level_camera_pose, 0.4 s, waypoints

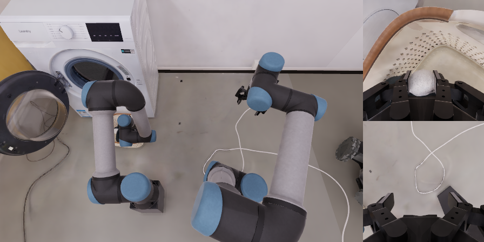R 295 754 483, 1 100 2, 74 0 -67, 85. L -364 1263 666, -3 93 37, 47 34 -82, 33. Camera 1373, -1 87 48, 100 1 0
R574688371501600502574500433085 L409816416497593537547534418033

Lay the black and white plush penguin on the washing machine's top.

L410807416497593537546534418000
